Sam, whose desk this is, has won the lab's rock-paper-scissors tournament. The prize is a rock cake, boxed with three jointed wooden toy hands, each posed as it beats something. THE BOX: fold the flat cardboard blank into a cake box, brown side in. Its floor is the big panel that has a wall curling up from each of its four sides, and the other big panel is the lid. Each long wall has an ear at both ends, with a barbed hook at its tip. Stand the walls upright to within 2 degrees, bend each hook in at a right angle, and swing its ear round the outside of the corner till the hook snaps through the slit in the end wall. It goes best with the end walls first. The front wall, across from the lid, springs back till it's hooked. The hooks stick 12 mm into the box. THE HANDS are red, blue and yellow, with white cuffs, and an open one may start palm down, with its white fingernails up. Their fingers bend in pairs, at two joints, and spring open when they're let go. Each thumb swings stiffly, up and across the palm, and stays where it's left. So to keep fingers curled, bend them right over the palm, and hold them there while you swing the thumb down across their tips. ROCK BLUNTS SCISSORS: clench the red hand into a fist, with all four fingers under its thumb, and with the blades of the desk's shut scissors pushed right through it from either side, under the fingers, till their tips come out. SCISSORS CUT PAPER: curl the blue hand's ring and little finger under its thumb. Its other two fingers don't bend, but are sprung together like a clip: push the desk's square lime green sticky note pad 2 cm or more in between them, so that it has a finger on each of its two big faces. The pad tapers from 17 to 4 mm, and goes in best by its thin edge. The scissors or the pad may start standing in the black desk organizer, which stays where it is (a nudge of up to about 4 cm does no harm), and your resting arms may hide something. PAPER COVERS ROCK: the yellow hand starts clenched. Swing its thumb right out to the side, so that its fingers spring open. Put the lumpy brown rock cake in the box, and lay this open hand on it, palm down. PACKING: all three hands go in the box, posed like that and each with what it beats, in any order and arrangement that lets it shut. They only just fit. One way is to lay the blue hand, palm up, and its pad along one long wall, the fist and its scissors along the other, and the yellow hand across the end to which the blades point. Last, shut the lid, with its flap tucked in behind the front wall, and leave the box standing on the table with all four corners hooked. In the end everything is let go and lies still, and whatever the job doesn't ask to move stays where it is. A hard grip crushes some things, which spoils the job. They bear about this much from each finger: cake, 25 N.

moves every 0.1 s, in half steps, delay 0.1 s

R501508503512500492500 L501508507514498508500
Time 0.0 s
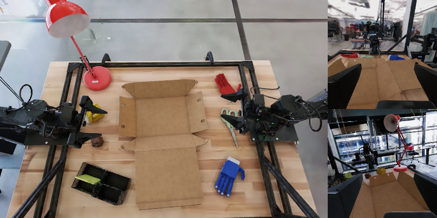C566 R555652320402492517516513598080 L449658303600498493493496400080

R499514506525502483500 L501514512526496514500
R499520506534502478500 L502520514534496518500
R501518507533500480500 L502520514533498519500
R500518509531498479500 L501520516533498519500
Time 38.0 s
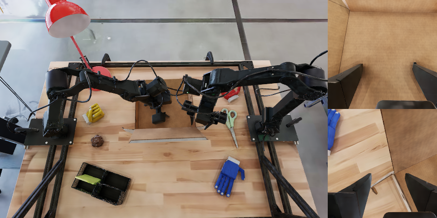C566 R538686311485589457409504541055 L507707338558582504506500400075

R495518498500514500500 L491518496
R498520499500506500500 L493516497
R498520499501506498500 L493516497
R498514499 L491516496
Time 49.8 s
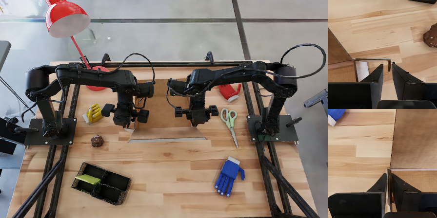C566 R536693313504589454400503497006 L462691312492589454401499515011

L509484495500480500510
L511500496500478500507
L510500498500482500500
L505500498500490500500
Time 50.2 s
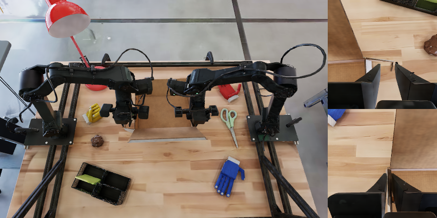C566 R536693313504589454400503497006 L463687311498589454400498502020

hold
hold
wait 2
L508500497500484500510
L516498494503470499510
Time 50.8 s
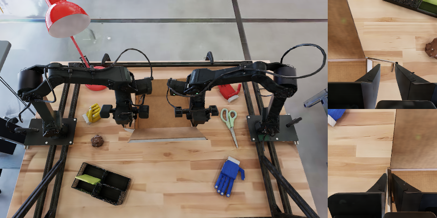C566 R536693313504589454400503497006 L464687311499589454400498499020

L520498494502460501516
L520498494502460501511
L518500495500460500516
L520500496501460498512
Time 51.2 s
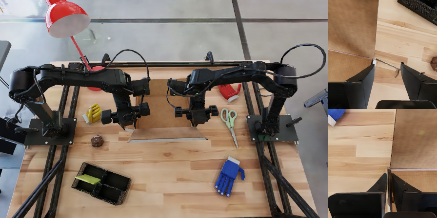C566 R536693313504589454400503497006 L467686309510589456404497472040

L520500496503460499517
L520498494502460501512
L515516496502472501510
L508534497500482500505
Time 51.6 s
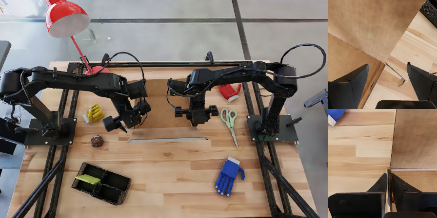C566 R536693313504589454400503497006 L470686308521590462414499449057

L504526500500492500500
L502520501
L502520501
L497516503500510500495
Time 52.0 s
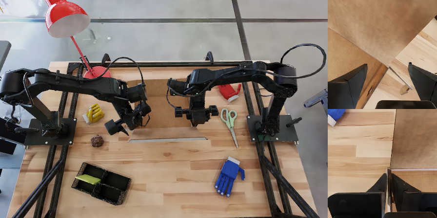C566 R536693313504589454400503497006 L471691308524590464418498442061

L498506505500520500495
L498500508500532500488
L498500510500538500490
L498500510500538500485
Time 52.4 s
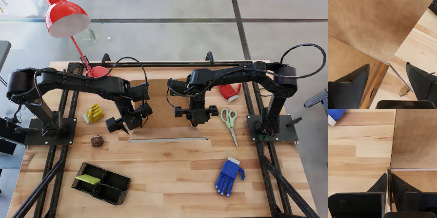C566 R536693313504589454400503497006 L470693309518590460410498456053

L500500509501534498489
L499500506501532498485
L502500505500530500489
L502500505502526501486
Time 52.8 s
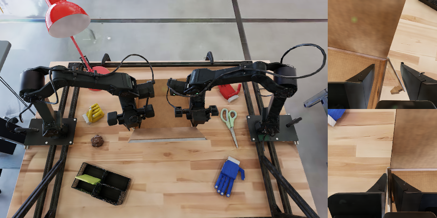C566 R536693313504589454400503497006 L470693311508590456402498478035

L505500504500520500491
L503502503500516500489
L504500502500514500492
L504500502501510498490
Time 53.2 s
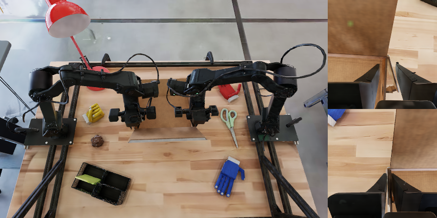C566 R536693313504589454400503497006 L471693311501589455400498492021

L504500502500506500493
L505500502500502500493
L505500502
L504500502501500498489
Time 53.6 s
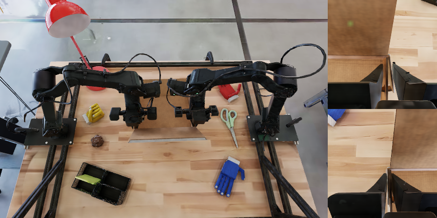C566 R536693313504589454400503497006 L471693312499589455400497496012

L504500500501500498490
L504500502501500498495
L502500501500500500495
L502500501500500500495
